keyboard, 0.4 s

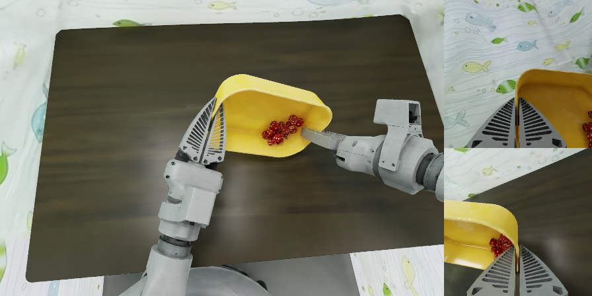R 200 567 207, -47 73 50, 87 46 16, 4. L -4 457 218, 27 -18 95, 92 34 -19, 4. Base. Camera 637, 2 96 29, 100 -2 0

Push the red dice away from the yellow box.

R> a1 f2 s1 i1 x4 L> d1 f1 s1 z13
